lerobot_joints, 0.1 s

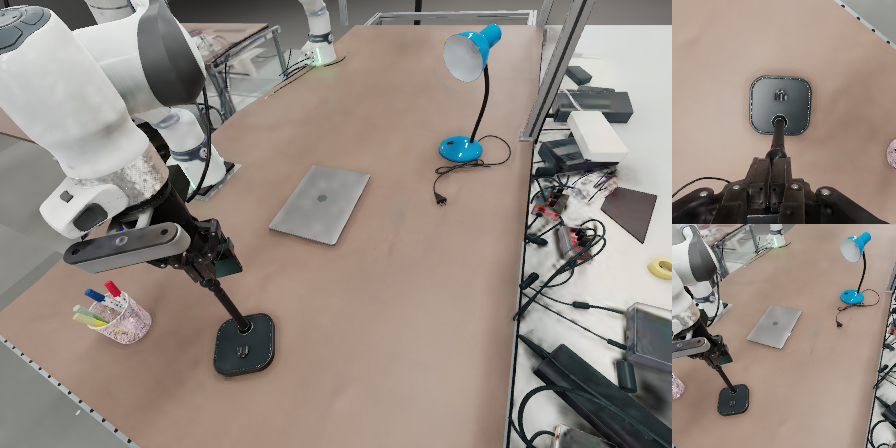R joints -13 14 -29 -107 7 120 10, 399 468 237, 1 0 -100, 58 -81 0, 0. Camera 540 836 639, -57 -36 -74, -41 90 -12
{"j1.pos": -13.2, "j2.pos": 13.6, "j3.pos": -29.1, "j4.pos": -106.8, "j5.pos": 7.1, "j6.pos": 119.8, "j7.pos": 10.5, "grip.pos": 1}

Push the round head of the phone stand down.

{"j1.pos": -10.4, "j2.pos": 11.9, "j3.pos": -27.4, "j4.pos": -103.9, "j5.pos": 5.3, "j6.pos": 115.1, "j7.pos": 15.4, "grip.pos": 0}
